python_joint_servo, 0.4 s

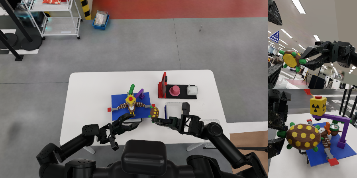R joints 13 -61 -2 -134 -146 36 -40, 317 -95 219, 30 75 -59, -12 -59 -80, 18. L joints -24 55 -63 -103 -38 -32 37, 341 -3 230, 34 -89 30, -23 -39 -89, 86. Camera 1 41 1280, 45 -2 -89, -3 -100 1
right.servo_j([0.226, -1.059, -0.035, -2.334, -2.545, 0.622, -0.700])
right.gripper.move(0.018)
left.servo_j([-0.425, 0.964, -1.108, -1.792, -0.666, -0.553, 0.638])
left.gripper.move(0.086)

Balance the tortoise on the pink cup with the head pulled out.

right.servo_j([0.268, -0.952, -0.021, -2.371, -2.497, 0.602, -0.612])
right.gripper.move(0.000)
left.gripper.move(0.085)
